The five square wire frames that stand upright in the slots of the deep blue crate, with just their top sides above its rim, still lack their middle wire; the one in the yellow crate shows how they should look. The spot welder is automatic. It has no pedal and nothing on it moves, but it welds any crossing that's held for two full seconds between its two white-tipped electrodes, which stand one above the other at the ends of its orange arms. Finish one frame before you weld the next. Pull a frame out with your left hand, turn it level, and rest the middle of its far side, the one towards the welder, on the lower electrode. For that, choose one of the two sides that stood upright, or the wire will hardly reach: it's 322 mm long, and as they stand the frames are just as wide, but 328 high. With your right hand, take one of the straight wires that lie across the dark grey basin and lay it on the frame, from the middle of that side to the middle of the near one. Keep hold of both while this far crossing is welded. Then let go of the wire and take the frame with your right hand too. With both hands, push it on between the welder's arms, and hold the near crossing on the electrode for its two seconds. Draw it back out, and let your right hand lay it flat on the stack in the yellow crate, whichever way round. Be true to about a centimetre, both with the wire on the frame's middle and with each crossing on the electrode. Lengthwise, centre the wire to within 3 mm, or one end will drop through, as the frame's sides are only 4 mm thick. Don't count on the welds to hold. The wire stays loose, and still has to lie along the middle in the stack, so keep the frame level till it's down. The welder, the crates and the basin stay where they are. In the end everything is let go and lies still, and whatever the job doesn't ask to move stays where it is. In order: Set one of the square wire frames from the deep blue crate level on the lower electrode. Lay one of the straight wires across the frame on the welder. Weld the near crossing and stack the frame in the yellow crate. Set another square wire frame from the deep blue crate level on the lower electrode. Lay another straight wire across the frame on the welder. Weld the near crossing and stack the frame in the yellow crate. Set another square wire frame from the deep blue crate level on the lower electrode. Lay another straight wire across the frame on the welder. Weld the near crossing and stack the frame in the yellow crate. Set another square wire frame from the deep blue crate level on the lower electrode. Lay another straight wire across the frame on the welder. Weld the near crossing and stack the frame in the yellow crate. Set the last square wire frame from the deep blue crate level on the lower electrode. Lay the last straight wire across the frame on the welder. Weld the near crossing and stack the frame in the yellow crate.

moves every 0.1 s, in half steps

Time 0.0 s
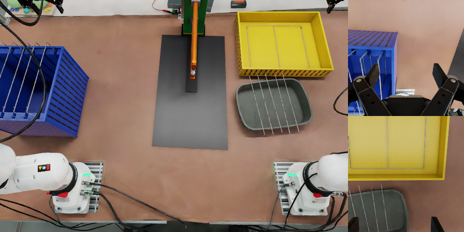C571 R647656411506599492600494497089e637590298 L374651411503600496600497503087e373588293

R494508494502500500460 L502498490498500504460
R486516488504498500460 L502498480496502508460
R467540471508498502460 L507492448490502520460
R447556451514496502461 L510488420485504530471
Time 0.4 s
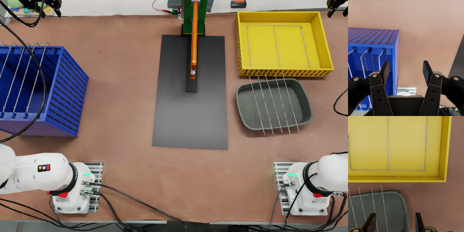C571 R645660411506600494600494498049e637589296 L374651409499600493600501502053e374588293

R420582422520494504478 L519478378479506544485
R400598396524496505485 L521470346475508553500
R387614375528496507500 L504470318483508558500
R383622365530496507500 L486478304495510558500
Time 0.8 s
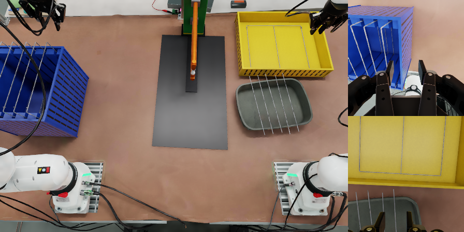C571 R631676403505600505600495503030e635585282 L378649391475595481597524496044e377586285

R385624361530496507500 L450494307515510546500
R387624363530496507500 L420510308529510535500
R391622368530496507500 L404534338536510523500
R393620374532496509500 L399556366536508515500
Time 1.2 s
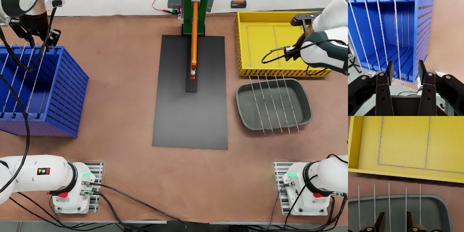C571 R615694388502598517600497506030e634584267 L373649371460591489592540495044e380583261

R395620378532496509500 L410586408526508509500
R397618382532494509500 L421606444516508504500
R406618398528496507500 L435614471508506504500
R416616414526496505500 L440612489504506502500
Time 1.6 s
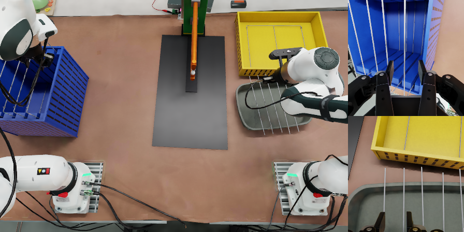C571 R596715370496594534599500511030e630584262 L360664360458591500591542498044e379587241

R441614459518498502500 L450592495
R462616497512500502500 L456572497
R479598526506500504500e403526626 L466550499
R483584538e417528622 L472536501
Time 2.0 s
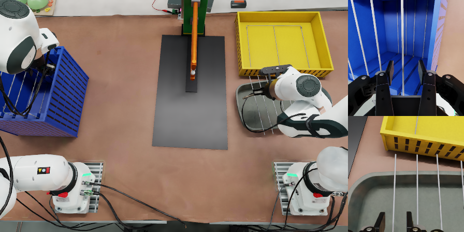C571 R592727365498591541599497512030e619586269 L355676360458591500591542497044e379587242

R479566534500500506500e440524605 L478520504
R473550525500500508500e458520585 L484510504
R474538519498500508500e475516567 L486504506
R478524514498502508500e489510550 L488500506
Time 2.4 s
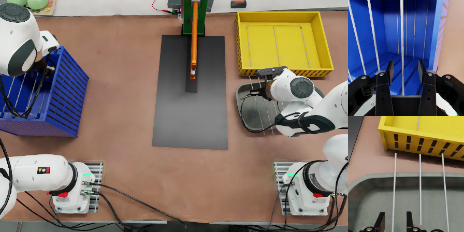C571 R591734368497591541599497512030e613588277 L354678359458591500591542497044e379587242

R484510512500502506500 L488500506
R486498510 L488500504
R486496508 L490502504
R488496506 L494502502
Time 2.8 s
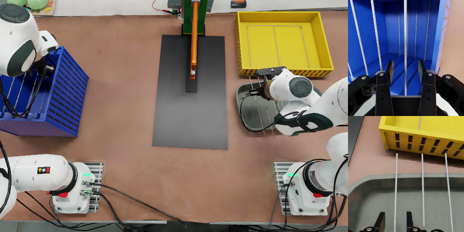C571 R590735368497591540599499511030e612588280 L353678360457590501590543497044e379587242

R490496506
R494496506
R498498506
hold
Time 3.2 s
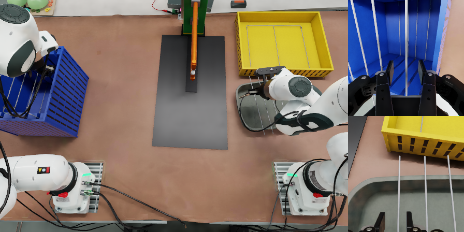C571 R589734369496591541599500511030e612589280 L353678360457590501590543497044e379587242

hold
hold
hold
hold
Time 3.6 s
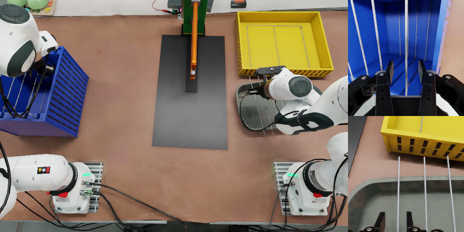C571 R589734369496591541599500511030e612589280 L353678360457590501590543497044e379587242

L502500500500500500460
L502500500500500500460
L502500500500500500460
L502500500500500500469
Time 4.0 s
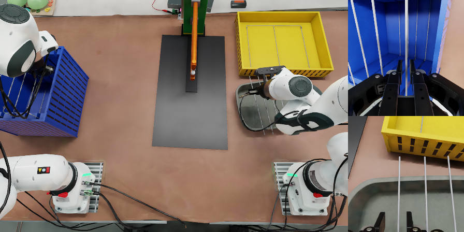C571 R589734369496591541599500511030e612589280 L353678360457590501590543497011e379587242

L502500500500500500484
L500500500500500502493
L500500500500500502493
L500500500500500502493
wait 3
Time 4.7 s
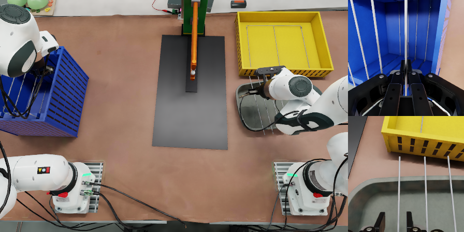C571 R589734369496591541599500511030e612589280 L353678360457590502590543497006e379587242

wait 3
L498490498
L498480496
L498456496
L498430494
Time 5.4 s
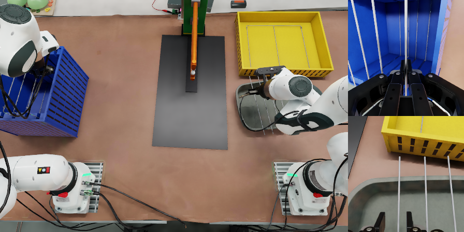C571 R589734369496591541599500511030e612589280 L353677360456590501590544497006e379587242

L498398494
L500374494
L500358492
L502352488
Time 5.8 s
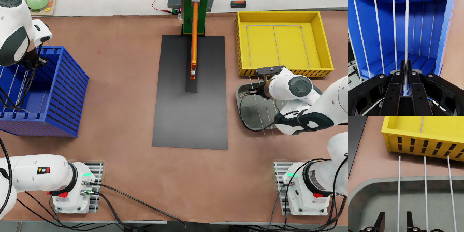C571 R589734369496591541599500511030e612589280 L352664361454589501589546498006e379587241

L502348486
L504346484500502494493
L506338484500502492493
L508332484498504492493
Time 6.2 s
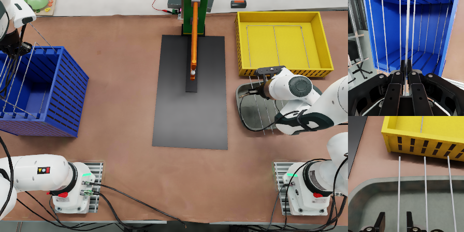C571 R589734369496591541599500511030e612589280 L352643361453588501588547499006e379587240

L510330486498504490493
L510332488498504490493
L512336492496504490493
L514340500494506490493
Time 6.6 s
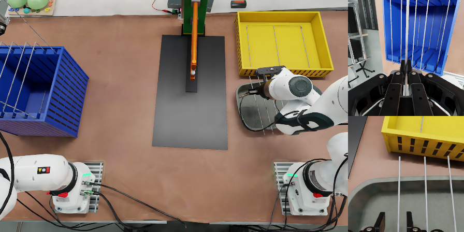C571 R589734369496591541599500511030e612589280 L351622359453588502588547500006e379587241

L518348504494506490493
L520356508492506490493
L536384505492506484493
L550408499492506478493
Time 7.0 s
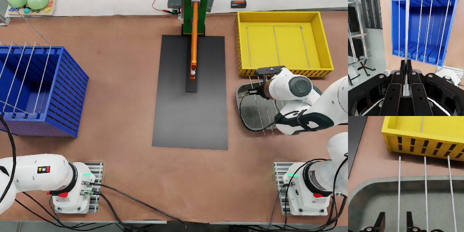C571 R589734369496591541599500511030e612589280 L353599358455589502589545501006e380585248

L580452488493506466493
L605486476493508456493
L635518461495508446493
L657536449495506440493
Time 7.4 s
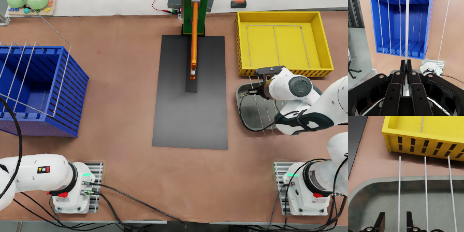C571 R589734369495591541599500511030e612589280 L367598356473596500596527499006e379584252

L671550436497506434493
L678556424497506432493
L678572416499506432493
L674582414501504432493
